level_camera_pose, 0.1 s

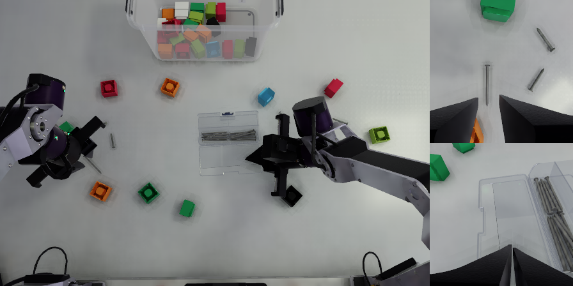R 65 738 150, -69 72 8, 9 -2 100, 0. L -282 698 138, 1 100 0, 70 0 72, 20. Camera 751, -2 97 24, 100 2 0
R516684287431572508509498600000 L430675284501600500570500572020

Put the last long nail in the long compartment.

R517686286433574507510500599000 L428680285501600500569500572021
